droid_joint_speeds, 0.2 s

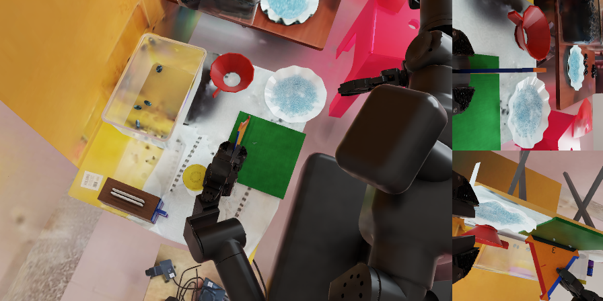R joints 152 -105 -44 -106 14 46 -88, 113 -369 75, 88 39 -28, 17 30 94, 21. L joints -27 31 -55 -94 14 15 -47, 357 -90 94, -3 -87 -50, -100 4 -1, 4. Camera 252 300 1317, 10 -29 -95, -95 -32 0

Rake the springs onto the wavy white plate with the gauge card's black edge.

[0.31, -0.02, -0.42, 0.01, -0.21, -0.44, 0.19, 0.74, 0.00, 0.00, 0.00, 0.00, 0.00, 0.00, 0.00, 1.00]
